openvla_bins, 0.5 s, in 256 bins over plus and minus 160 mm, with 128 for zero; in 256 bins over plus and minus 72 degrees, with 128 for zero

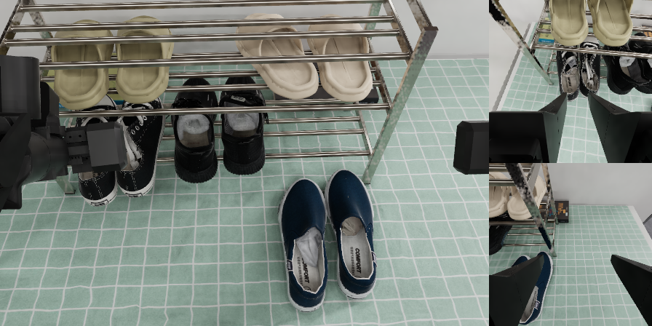R 348 -35 554, -1 -23 97, 100 -2 0, 86. L -253 -17 584, -10 -9 99, 99 -12 9, 27. Camera 746, 0 -58 -81

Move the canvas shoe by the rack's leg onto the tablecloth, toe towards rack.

128 128 128 128 128 128 255 108 147 203 95 106 102 76
